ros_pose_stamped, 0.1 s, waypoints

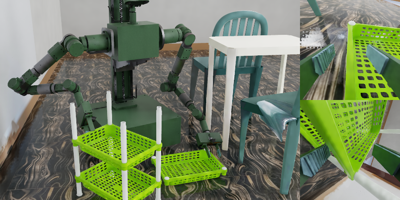R 320 -406 331, 78 -1 -62, 62 2 78, 86. L 446 322 72, 83 -22 -52, -20 -97 11, 66. Camera 1907 -905 1111, -83 44 -34, 47 88 0
right_pose: {position: {x: 0.3199, y: -0.4057, z: 0.3307}, orientation: {x: 0.631, y: 0.642, z: 0.303, w: 0.313}}
right_gripper: {position: 0.0858}
left_pose: {position: {x: 0.4457, y: 0.3225, z: 0.0725}, orientation: {x: 0.869, y: -0.061, z: 0.482, w: 0.094}}
left_gripper: {position: 0.0656}

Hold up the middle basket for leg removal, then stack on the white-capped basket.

right_pose: {position: {x: 0.3192, y: -0.4051, z: 0.3310}, orientation: {x: 0.631, y: 0.642, z: 0.303, w: 0.313}}
left_pose: {position: {x: 0.4462, y: 0.3254, z: 0.0978}, orientation: {x: 0.871, y: -0.061, z: 0.478, w: 0.092}}
left_gripper: {position: 0.0657}
